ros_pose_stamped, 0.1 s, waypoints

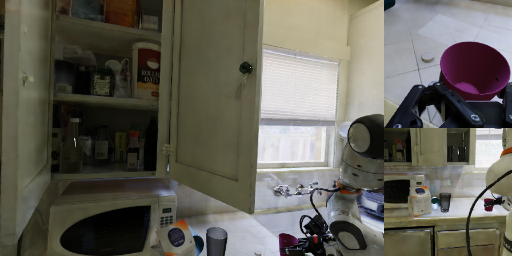R 530 -293 230, 87 16 -47, 17 -98 -3, 69. Camera 90 512 746, 84 -55 -1, -55 -84 4
pose: {position: {x: 0.5299, y: -0.2929, z: 0.2297}, orientation: {x: -0.856, y: -0.068, z: -0.510, w: 0.055}}
gripper: {position: 0.0686}

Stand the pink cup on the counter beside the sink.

pose: {position: {x: 0.5320, y: -0.2975, z: 0.2240}, orientation: {x: -0.856, y: -0.070, z: -0.511, w: 0.043}}
gripper: {position: 0.0284}
